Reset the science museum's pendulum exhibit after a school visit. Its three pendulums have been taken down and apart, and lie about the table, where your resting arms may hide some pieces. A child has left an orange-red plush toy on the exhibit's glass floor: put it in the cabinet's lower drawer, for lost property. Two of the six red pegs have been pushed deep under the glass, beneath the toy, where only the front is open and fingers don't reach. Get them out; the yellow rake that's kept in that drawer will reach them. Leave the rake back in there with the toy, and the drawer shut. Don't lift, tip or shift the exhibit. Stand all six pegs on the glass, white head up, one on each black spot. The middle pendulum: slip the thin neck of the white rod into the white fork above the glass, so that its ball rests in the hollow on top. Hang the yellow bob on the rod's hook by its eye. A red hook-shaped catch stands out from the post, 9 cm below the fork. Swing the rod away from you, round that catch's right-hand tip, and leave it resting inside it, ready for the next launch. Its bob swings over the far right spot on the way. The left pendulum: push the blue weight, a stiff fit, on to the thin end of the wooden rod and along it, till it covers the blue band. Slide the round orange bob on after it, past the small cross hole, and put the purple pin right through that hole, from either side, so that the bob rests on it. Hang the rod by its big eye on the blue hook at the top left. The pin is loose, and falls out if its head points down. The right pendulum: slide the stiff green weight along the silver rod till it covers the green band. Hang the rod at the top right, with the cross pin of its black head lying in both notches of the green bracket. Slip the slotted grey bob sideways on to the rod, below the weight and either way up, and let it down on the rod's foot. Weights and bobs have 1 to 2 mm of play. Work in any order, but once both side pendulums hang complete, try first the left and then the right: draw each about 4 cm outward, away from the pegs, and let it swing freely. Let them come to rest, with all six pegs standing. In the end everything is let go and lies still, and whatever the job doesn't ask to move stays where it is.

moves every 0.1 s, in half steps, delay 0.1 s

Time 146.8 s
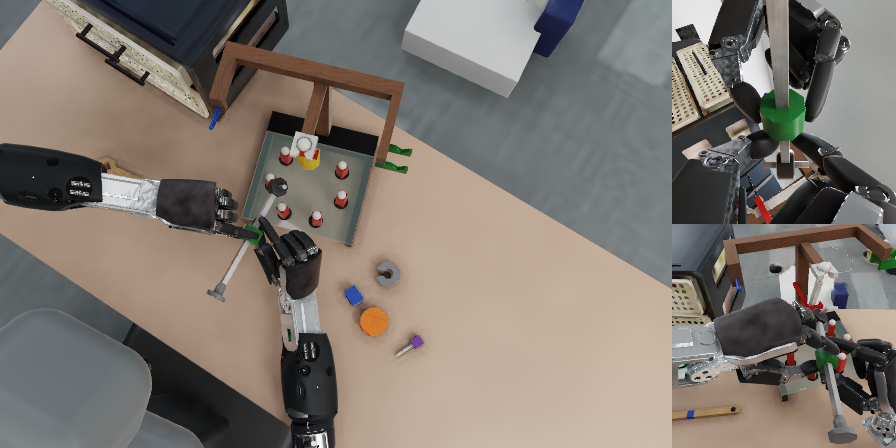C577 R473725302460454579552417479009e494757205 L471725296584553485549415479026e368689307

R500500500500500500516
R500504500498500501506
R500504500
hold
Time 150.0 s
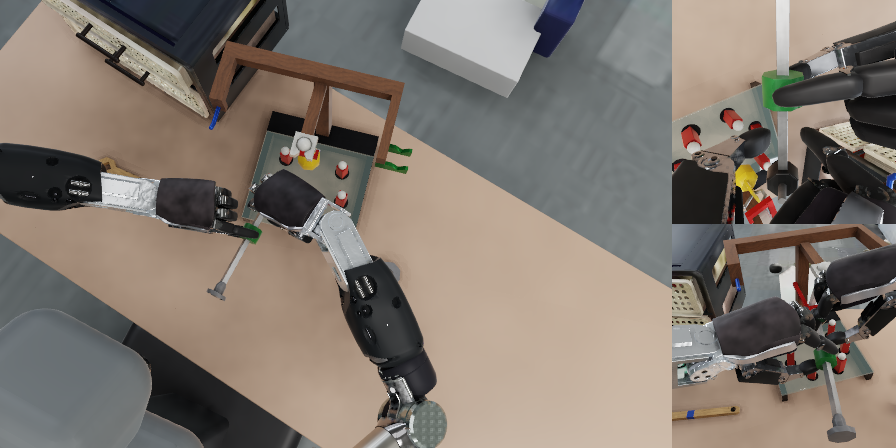C577 R474725304454584529426445539024e528715229 L470725296584553485550416479026e368689307

hold
hold
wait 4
R500504500
R501508502
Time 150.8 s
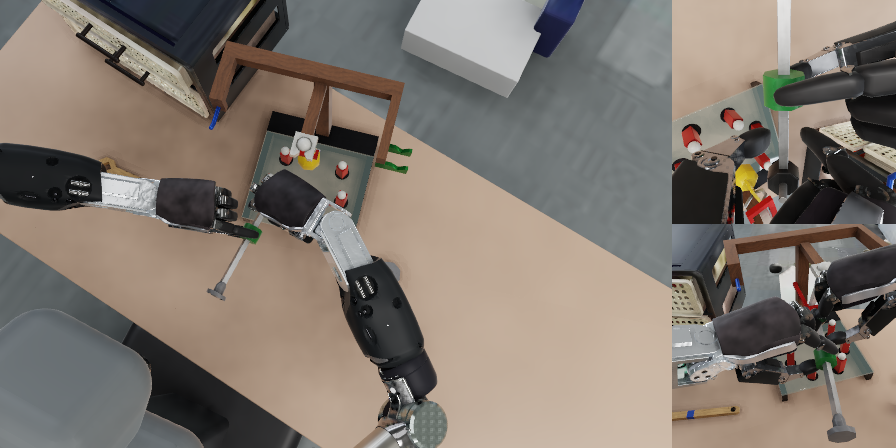C577 R475725304454584529426445539024e528715229 L470725296584553485550416479026e368689307

R500506500
hold
hold
hold
R498502501500500500473
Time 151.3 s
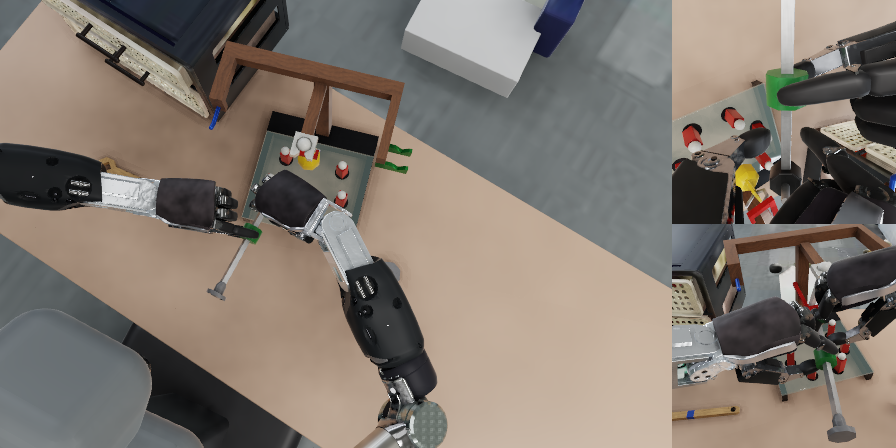C577 R475726305454584530426445539024e528715229 L470725296584553485550416479026e368689307

R498500501500500500473
hold
hold
hold
